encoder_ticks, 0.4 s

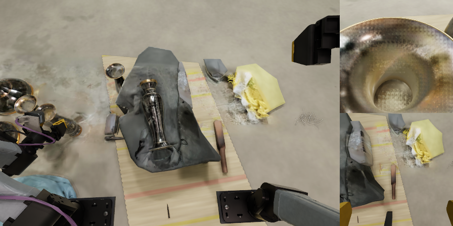R joints -13 76 98 -84 -5 -12, 269 -297 642, 47 -1 -88, 0 -100 1, 93. L joints 52 153 47 60 55 39, 332 455 198, 89 -18 -41, -20 -98 1, 73. Camera 55 1 887, 39 -4 -92, -4 -100 2
1900,2912,3162,1091,1986,1913,93,2641,3787,2587,2730,2669,2492,73

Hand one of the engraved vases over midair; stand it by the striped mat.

1900,2912,3162,1091,1986,1913,93,2630,3790,2600,2724,2641,2473,72
